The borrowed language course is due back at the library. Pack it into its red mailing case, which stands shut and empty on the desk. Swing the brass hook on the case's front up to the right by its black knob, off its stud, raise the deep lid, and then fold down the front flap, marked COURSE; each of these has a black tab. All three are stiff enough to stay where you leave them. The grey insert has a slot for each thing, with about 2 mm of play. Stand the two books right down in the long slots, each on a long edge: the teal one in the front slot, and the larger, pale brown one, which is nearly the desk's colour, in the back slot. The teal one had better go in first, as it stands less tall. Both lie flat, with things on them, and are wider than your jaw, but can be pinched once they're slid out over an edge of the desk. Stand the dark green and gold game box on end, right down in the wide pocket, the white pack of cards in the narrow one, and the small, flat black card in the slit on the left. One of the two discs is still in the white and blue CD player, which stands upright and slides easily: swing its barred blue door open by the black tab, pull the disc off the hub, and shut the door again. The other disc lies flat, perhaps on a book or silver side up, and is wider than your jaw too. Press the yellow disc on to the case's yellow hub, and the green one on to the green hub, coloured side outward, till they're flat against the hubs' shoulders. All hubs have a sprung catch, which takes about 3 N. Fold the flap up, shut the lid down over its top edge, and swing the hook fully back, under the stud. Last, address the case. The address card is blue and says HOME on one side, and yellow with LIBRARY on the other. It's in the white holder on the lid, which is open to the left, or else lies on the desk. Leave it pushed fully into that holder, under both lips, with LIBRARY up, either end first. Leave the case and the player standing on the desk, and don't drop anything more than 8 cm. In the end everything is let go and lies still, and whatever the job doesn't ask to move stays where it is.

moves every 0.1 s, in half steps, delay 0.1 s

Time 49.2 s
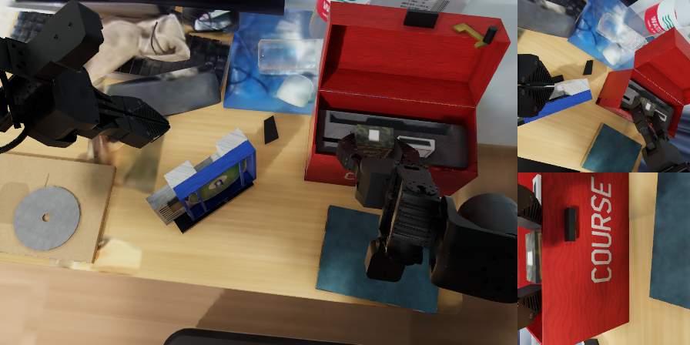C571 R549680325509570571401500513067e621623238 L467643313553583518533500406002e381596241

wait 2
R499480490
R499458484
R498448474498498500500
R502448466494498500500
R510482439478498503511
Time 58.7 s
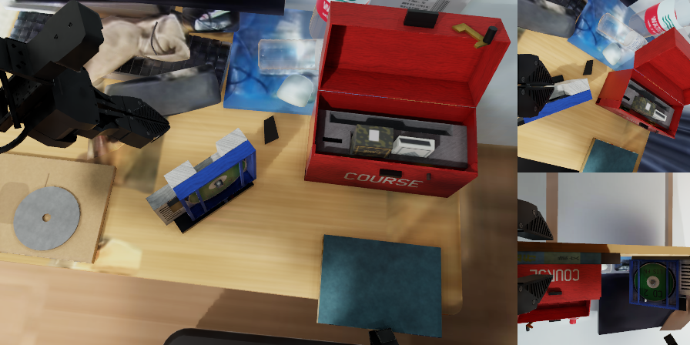C571 R553707251476501597500400501040e614640183 L467643313553583518533500406002e381596241

R504496526502500500460e500500500
R503496512502500500464e500500494
R502498502500500500476
R500498504500500500484
R500500504502500500484
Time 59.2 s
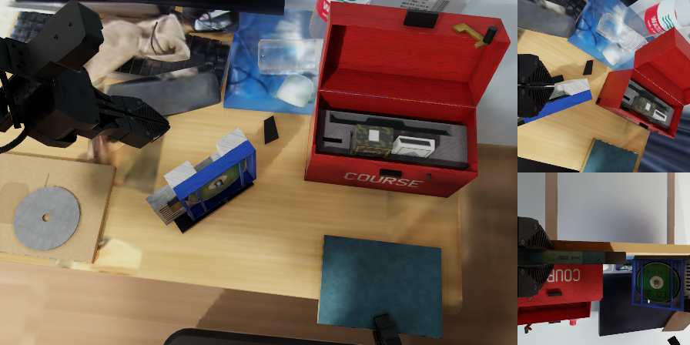C571 R553707254476500597500400500017e615640184 L467643313553583518533500406002e381596241

R500500504502500500484
R500498504
R500498504
R500498504
R500498504
R500498504
R500498504
R500498504
hold
R500474502502500502490
R500450502504500502490
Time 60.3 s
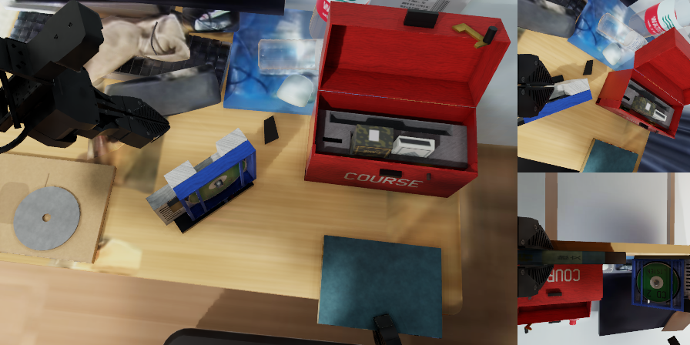C571 R553706255476500597500400500017e616638184 L467643313553583518533500406002e381596241

R509416512508502502490
R515396521508504502490
R526382541510508501490
R535378554510510503490
R538378566506510504490
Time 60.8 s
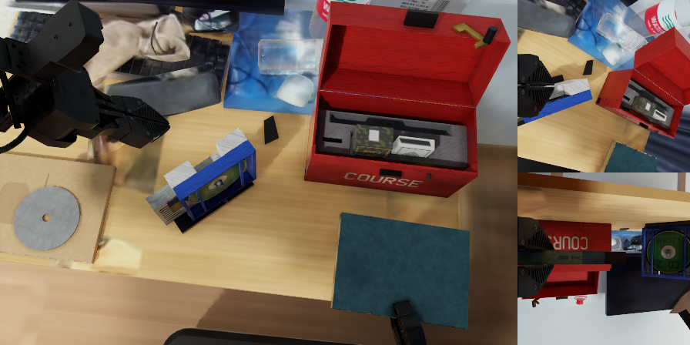C571 R558681262481494598501400494017e625628186 L467643313553583518533500406002e381596241

R538382574502510502490
R535398582496510500490
R531416588492510500490e529454522
R528438603482508501490e526458529
R527452615474508500490
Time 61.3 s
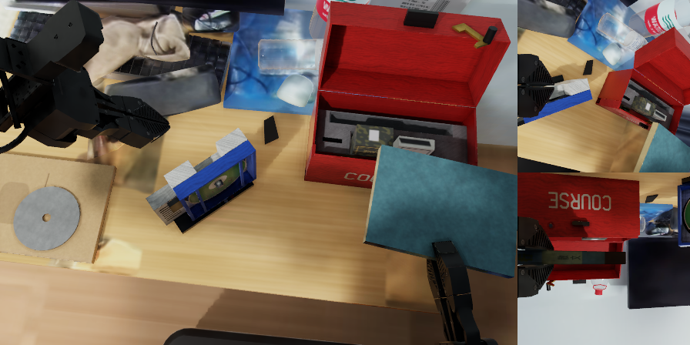C571 R567663283490507599501400508017e635616192 L467643313553583518533500406002e381596241

R519444613472504498490
R508430608474500500490
R503424592476500501490
R503418580476500501490
R502420564476500501490
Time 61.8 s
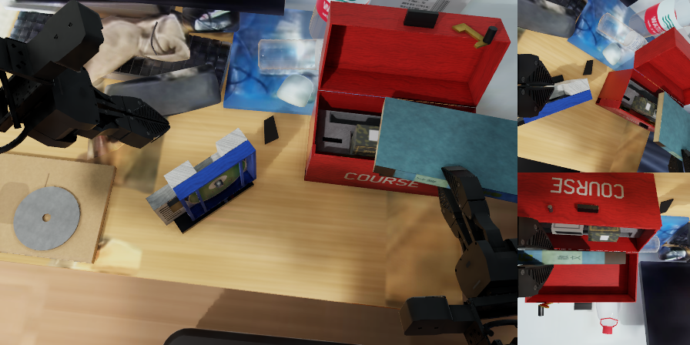C571 R569655305491542590501409542017e639608204 L467643313553583518533500406002e381596241

R501418556476502501490e498496538
R499426546474502506490e493510545
R497428544474502508490
R495434544469502510490
R491436549465504514490
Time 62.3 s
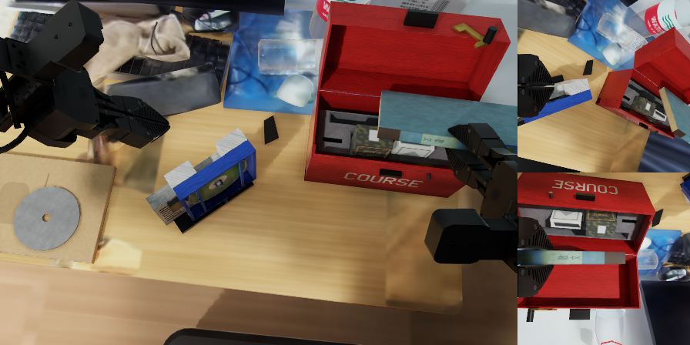C571 R568645313489571570505430571017e636606218 L467643313553583518533500406002e381596241

R485434555459504516490
R479440557453502521490
R476448566453502521490
R478458569453500519490
R478470563455496517490
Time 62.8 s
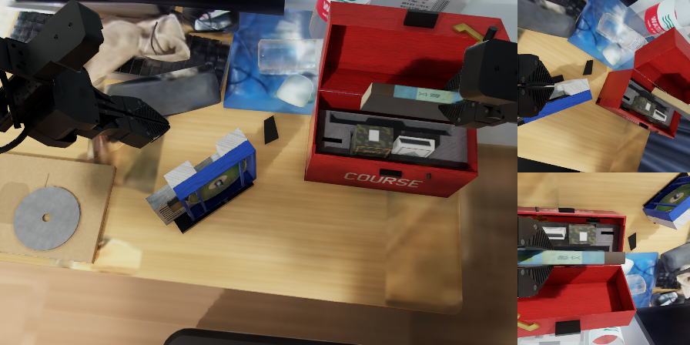C571 R563636324475592529513474596017e626604243 L467643313553583518533500406002e381596241

R480476561459496516490
R485504549471498512490
R490530537482500507490e476478529
R495542518490500505490e496484508
R505536512
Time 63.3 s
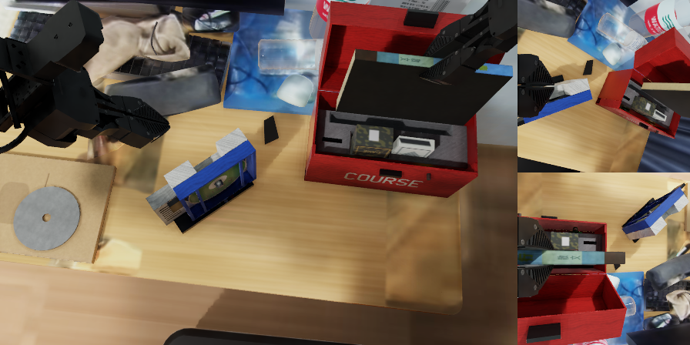C571 R559640334466594505512499599017e617599256 L467643313553583518533500406002e381596241

R504520506
R502508502
hold
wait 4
R498506500
R498514502500498498490
